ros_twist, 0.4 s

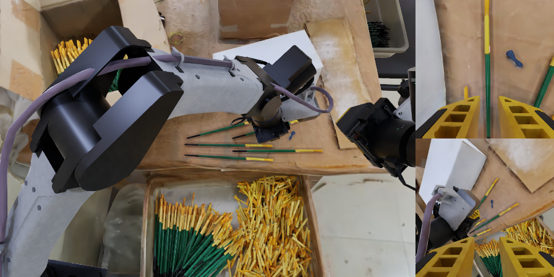R 307 -169 175, 52 31 -80, -39 -75 -54, 23. L 375 -50 33, 24 -22 -95, -92 -37 -15, 17. Camera 58 5 651, 39 12 -91, 14 -99 -7

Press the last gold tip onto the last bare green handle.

right_twist: {linear: {x: 0.001, y: 0.000, z: 0.000}, angular: {x: 0.00, y: 0.00, z: 0.00}}
right_gripper: {position: 0.023}
left_twist: {linear: {x: -0.037, y: 0.014, z: 0.118}, angular: {x: 0.01, y: 0.02, z: 0.00}}
left_gripper: {position: 0.017}
